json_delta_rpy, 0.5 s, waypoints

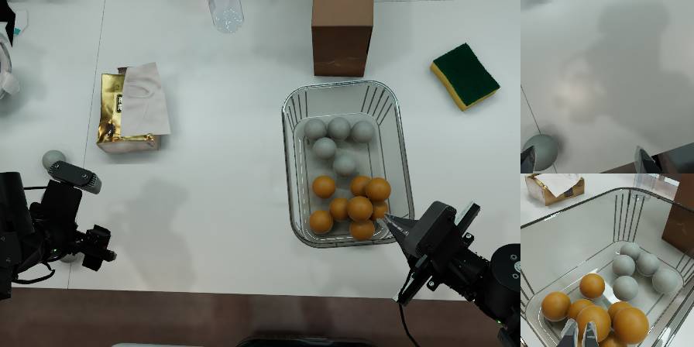R 268 -113 135, 60 71 -37, 77 -64 2, 6. L 249 337 121, 27 -10 -96, -33 -95 1, 57. Camera 150 9 845, 25 9 -96, 3 -100 -8

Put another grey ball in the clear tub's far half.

{"right": {"position": {"x": -6.1, "y": -4.4, "z": -20.1}, "rotation": {"roll": -1.8, "pitch": 3.6, "yaw": -0.7}}, "left": {"position": {"x": -26.5, "y": 75.2, "z": -34.0}, "rotation": {"roll": 0.4, "pitch": 1.5, "yaw": 14.1}, "grip": 0.68}}
